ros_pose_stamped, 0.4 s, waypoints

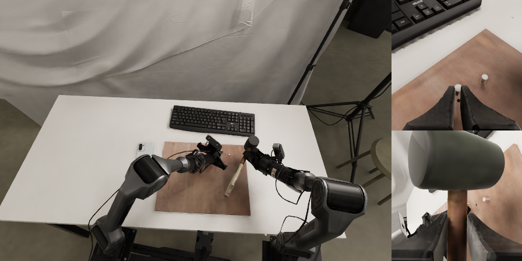R 338 -191 123, 65 61 -46, -19 -46 -87, 19. L 388 -81 42, 58 -54 -61, -68 -73 0, 6. Camera -104 15 946, 56 2 -83, 5 -100 1
right_pose: {position: {x: 0.3378, y: -0.1914, z: 0.1231}, orientation: {x: -0.814, y: 0.257, z: -0.257, w: 0.454}}
right_gripper: {position: 0.0185}
left_pose: {position: {x: 0.3882, y: -0.0814, z: 0.0415}, orientation: {x: 0.835, y: -0.331, z: 0.408, w: 0.161}}
left_gripper: {position: 0.0055}

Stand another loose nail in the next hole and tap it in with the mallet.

right_pose: {position: {x: 0.3378, y: -0.1914, z: 0.1232}, orientation: {x: -0.814, y: 0.257, z: -0.257, w: 0.454}}
right_gripper: {position: 0.0000}
left_pose: {position: {x: 0.3874, y: -0.0827, z: 0.0403}, orientation: {x: 0.830, y: -0.331, z: 0.417, w: 0.165}}
left_gripper: {position: 0.0000}
